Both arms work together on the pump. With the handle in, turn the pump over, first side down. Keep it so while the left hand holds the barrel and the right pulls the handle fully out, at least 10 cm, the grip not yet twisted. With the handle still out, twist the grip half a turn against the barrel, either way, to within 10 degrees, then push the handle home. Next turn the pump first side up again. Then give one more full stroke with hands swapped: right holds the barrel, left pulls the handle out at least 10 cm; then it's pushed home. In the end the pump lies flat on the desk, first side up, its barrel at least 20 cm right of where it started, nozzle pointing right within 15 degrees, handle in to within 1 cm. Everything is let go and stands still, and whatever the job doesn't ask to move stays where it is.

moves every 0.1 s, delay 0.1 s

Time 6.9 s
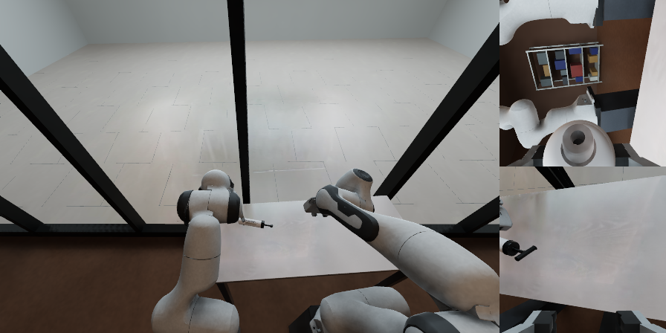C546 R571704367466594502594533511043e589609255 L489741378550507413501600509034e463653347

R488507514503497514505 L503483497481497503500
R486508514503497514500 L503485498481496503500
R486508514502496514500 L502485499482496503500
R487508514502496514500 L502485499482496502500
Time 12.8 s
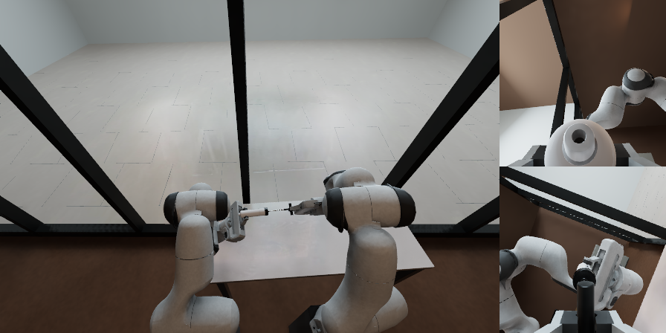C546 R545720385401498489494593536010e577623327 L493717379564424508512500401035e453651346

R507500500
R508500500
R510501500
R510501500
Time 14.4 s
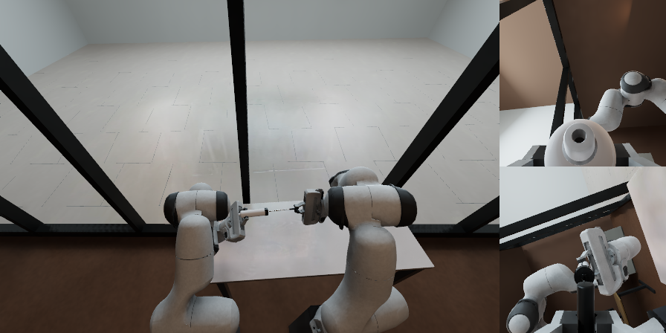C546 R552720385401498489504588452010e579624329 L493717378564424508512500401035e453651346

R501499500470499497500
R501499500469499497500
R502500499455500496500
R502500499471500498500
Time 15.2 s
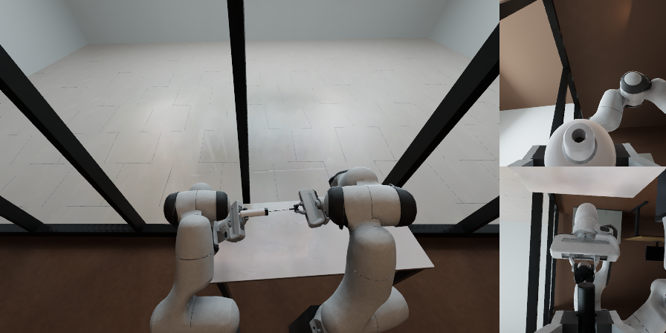C546 R552720385401498489511502401010e579624329 L493717379564424508512500401035e453651346

R502500500455499496500
R502500500471500498500
R502500500469500497500
R502500499454500496500
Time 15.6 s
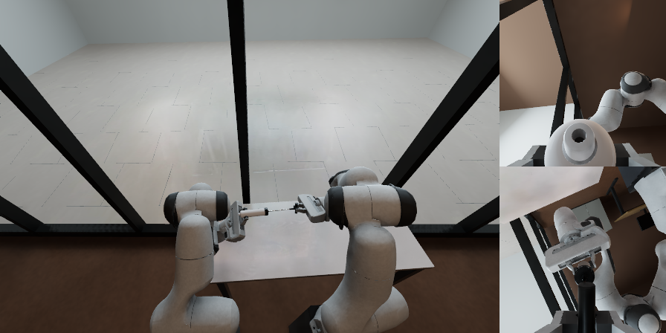C546 R551720385401499489510452413010e579624329 L493717379564424508512500401035e453651346

R502499500470500497500
R502499500474500498500
R502499500463500497500
R502499500478500498500
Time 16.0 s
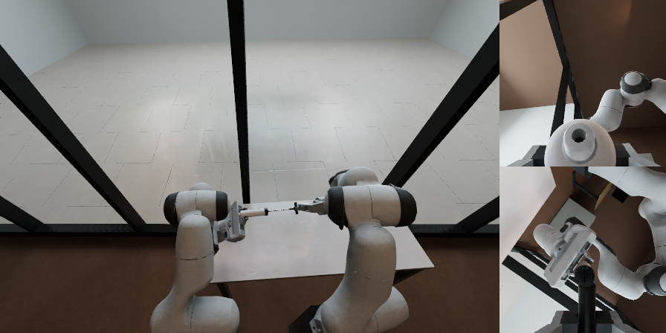C546 R551720385401499489506410457010e579624329 L493717379564424508512500401035e453651346

R502499500496500500500
R502500499
R502500499
R502500499
R502500499
R502500499
R502499499
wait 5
R492499499
R482499498
R468499497
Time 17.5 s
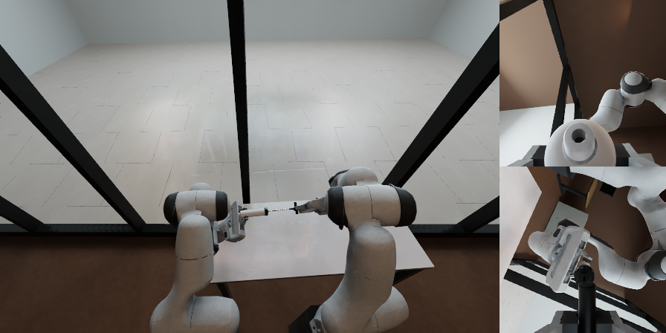C546 R549720385401498489506408460010e578624328 L492717379564424508512499401035e453651346

R460500495 L503500500
R467500496 L503500500
R470500496 L503500500
R468499496
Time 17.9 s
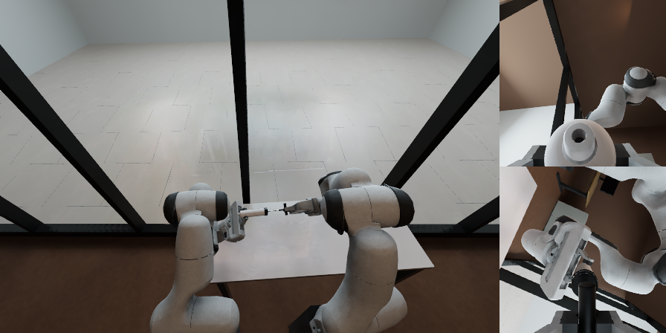C546 R537720384401498489506408460010e575622326 L493717379564424508512500401035e453651346

R474499497
R480499498
R485499498
R484499498
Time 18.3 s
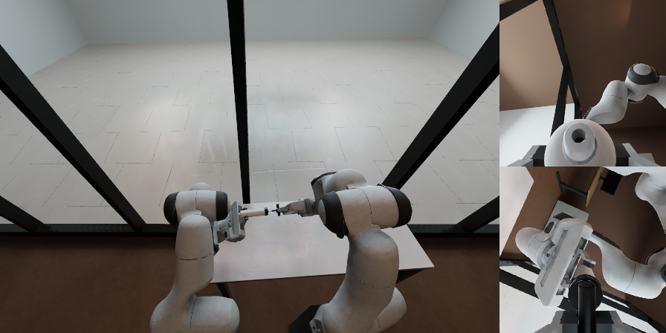C546 R529720383401499489506408460010e573621324 L493717379564424508512500401035e453651346

R486500498
R493500499
R496500499
R496500499500500499540
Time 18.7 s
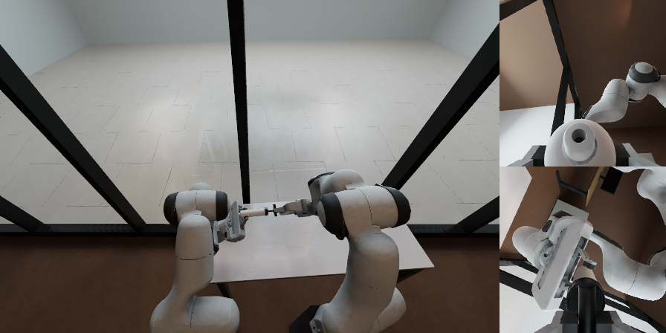C546 R525720382401498489506408460010e572621323 L493717379564424508512500401035e453651346

R496500499500500499540
R497499499500500500535
R499499500500500500513
hold
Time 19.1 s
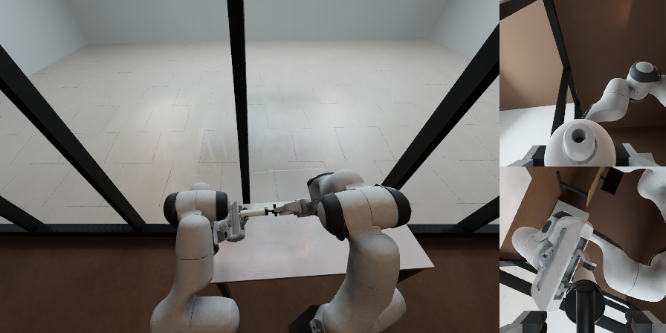C546 R524720382401499489506408460053e572621323 L493717379564424508512500401035e453651346

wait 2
R506500501 L499500499504500500500
R513500501 L499500499509500500500
R521500502 L500502499515501500500
R523500502 L500505499518501500500
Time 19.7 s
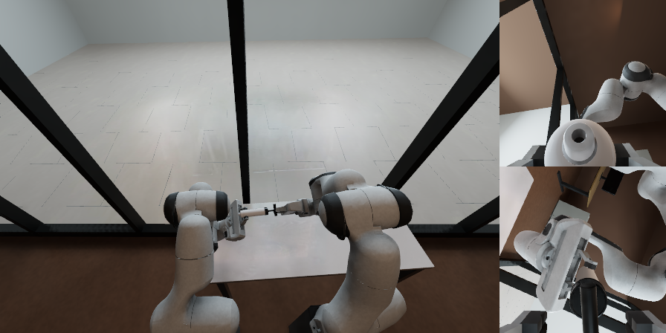C546 R528720382401499489505408460053e573620323 L493717378565424501512509401035e453651346

R516499501502497497500 L501506498519501500500
R509497500505495494500 L500505498519500500500
R506494500507494492500 L500506497519500500500
R509494499507494492500 L501507497519500500500
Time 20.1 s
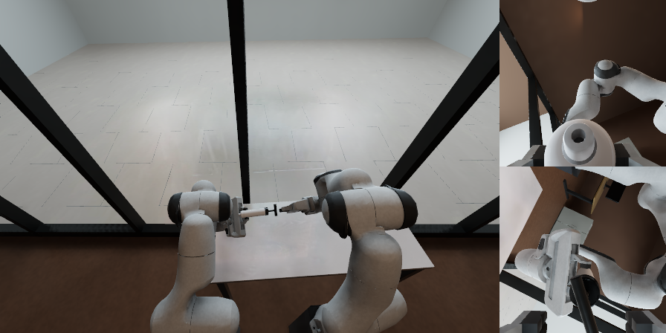C546 R534718383402507484501411454053e575619322 L494718378566428477512539409035e455655348

R511495499506494491500 L502509498519500501500
R510495499507494491500 L502509498519500501500
R507493499507493491500 L501509498519499501500
R507492498507493491500 L501510497519499500500
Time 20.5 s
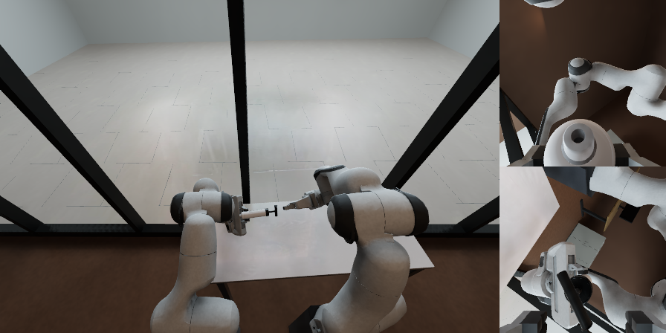C546 R538716383405520478495416446053e576616317 L495721377567437461512561422035e456656349

R504492498506494491500 L502511497519500500500
R500491496506494492500 L502511498519500501500
R495494495507494492500 L503512498519499501500
R492498495507494491500 L502511497519499501500
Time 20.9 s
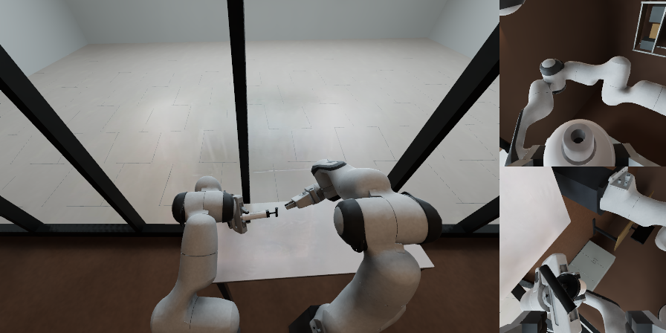C546 R539713382410534472491423437053e578613311 L496725377569452446512581442035e458656348

R490500495507494491500 L503511497519499501500
R489501495506494491500 L503512497519499501500
R490503496506494491500 L503513497518499501500
R490504496506494491500 L503513497518499501500
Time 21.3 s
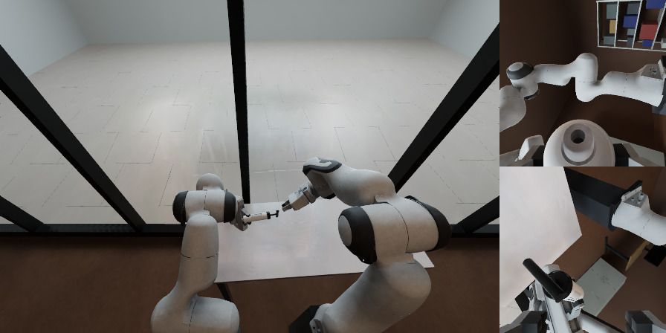C546 R534713380419550468487433427053e577611305 L497730376571472435510595471035e460651346

R490504497507494491500 L503512497519498500500
R490504497507494491500 L503510496519498501500
R491505497507494491500 L502511496518498501500
R491506497506494491500 L502511497519498501500
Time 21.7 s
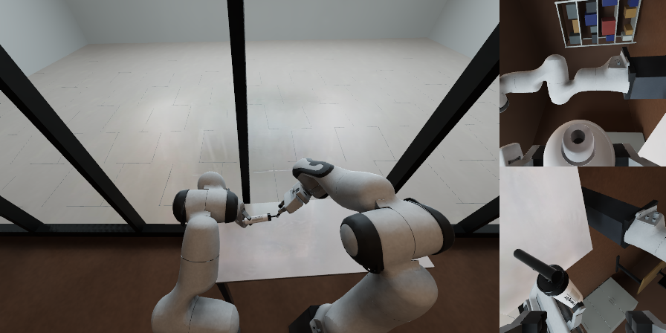C546 R531714380428562467486442420053e577610301 L498735376573490432509599496035e462647344

R491506497506494491500 L503511497519498501500
R491506498507494491500 L503509497519498501500
R491506498507494491500 L503508496518498501500
R492507497506494491500 L502510497518498501500
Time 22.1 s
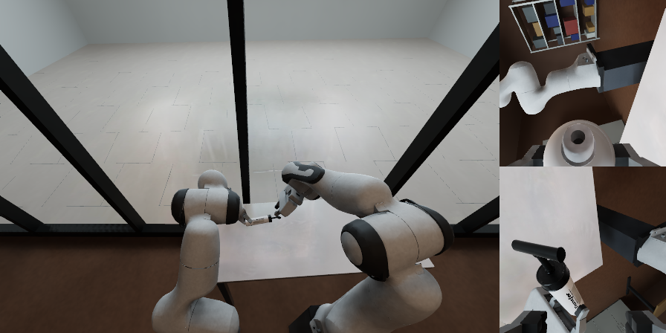C546 R527716379440573468487452413053e576609299 L499739375575511434507597524035e464640339

R492507498506494491500 L502510497518498501500
R492508498507494491500 L502508498519497501500
R492508498507494491500 L502507498519497501500
R493508498507494491500 L502507498519497501500
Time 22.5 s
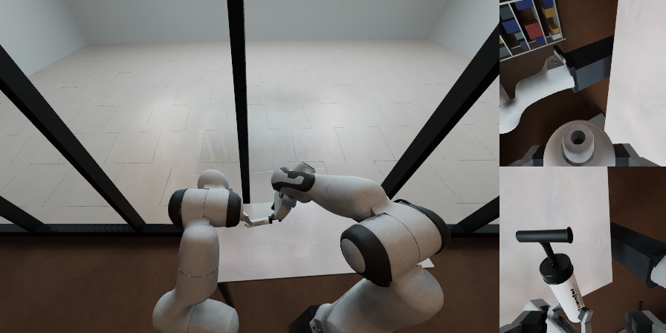C546 R523720378454585472491465407053e574609298 L500742375576532444504584554035e465632332

R493508499506494491500 L502507498518497501500
R493508499506494491500 L502507498518496501500
R493509499507494491500 L502506498518496501500
R493510499507494491500 L502506499519496501500
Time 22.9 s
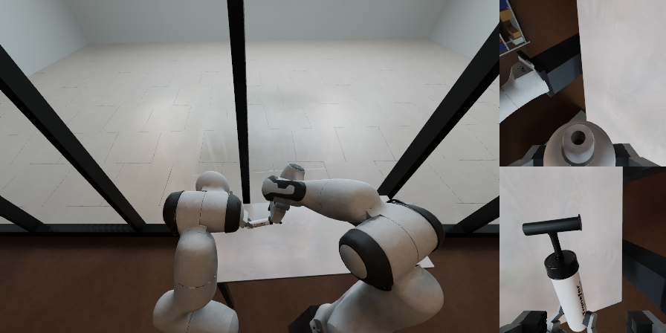C546 R520722378466591477495474404053e572609297 L501745375577546456500569572035e466626326

R494510499506494491500 L502505499519497501500
R494510500506494491500 L502505498519496501500
R494510501507494491500 L502504499518496501500
R494510500507495492500 L502504499517496501500
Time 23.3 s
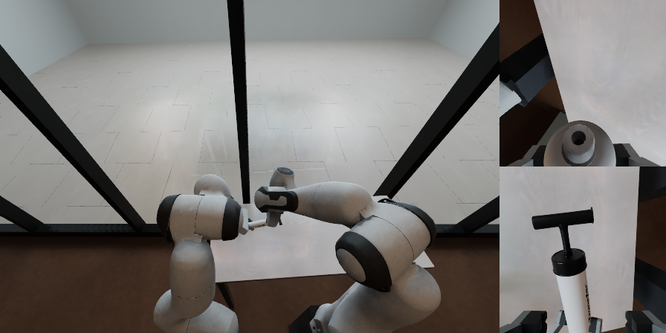C546 R517726378480597484502484401053e570609298 L501747376578557475495546589035e466620319

R497507500504497495500 L502502499510498500500
R499505500503497495500 L501502499510498500500
R499505501504496494500 L500502501513498500500
R496506500505496493500 L501502499512497501500
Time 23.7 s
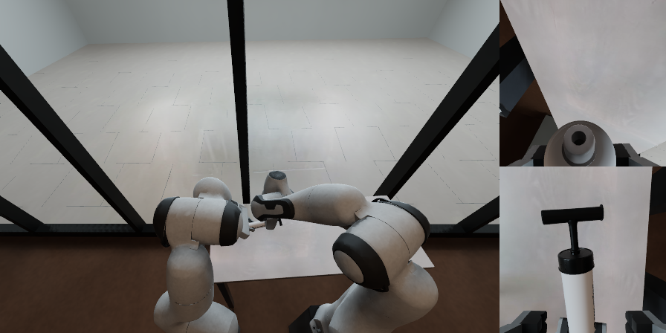C546 R516729378490599492507492401053e568610298 L501748376578562491491525596035e466617314

R496507500505495493500 L502502498513497501500
R499506501506494492500 L501502502518496501500
R500504501505496493500 L500502499515496501500
R499504500504497495500 L501502497510497501500
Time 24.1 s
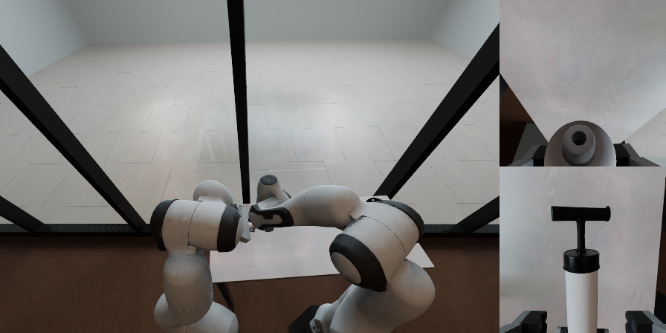C546 R514731378500600499514499401053e566610298 L502748376577564508486504599035e466616311

R500502500502499497500 L501500501505499500500
hold
hold
hold
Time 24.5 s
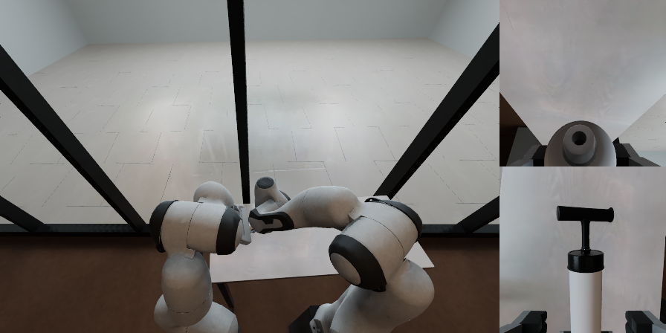C546 R514731378502600501515501401053e566610299 L502748376576563512485500599035e466615310

hold
R504512500
R508524501
R507533501500499501500
R503533501
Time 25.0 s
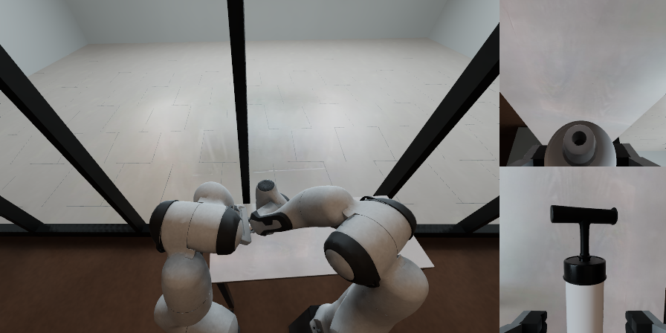C546 R516738378503600501515500401053e564611301 L502748376576563511485500599035e466615310

R500521500
R499513500
R500503501499500501494
R500501501499500501494
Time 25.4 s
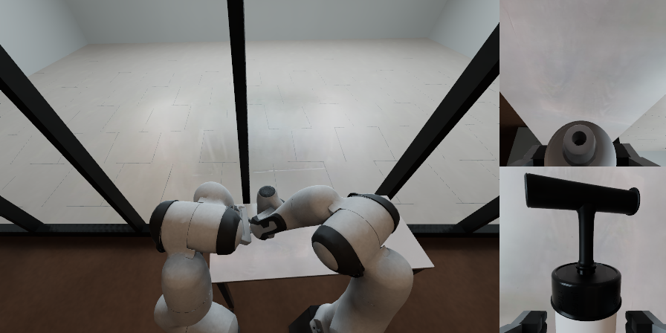C546 R517746378502600501515500401051e559614306 L502748376576563511485500599035e466615310

R500500501500500500487e496501498
R499500500500500500487e496500498
R498501499500500500494
R499500500500500501487
